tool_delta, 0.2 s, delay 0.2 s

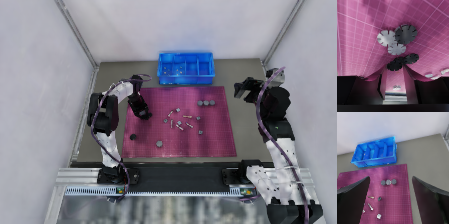R 299 635 464, -6 17 98, 96 28 1, 84. L -187 930 493, 7 100 -1, 89 -6 46, 29. Camera 957, -4 88 48, 100 4 0

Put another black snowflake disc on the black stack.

R500500500 L461479469498499558495
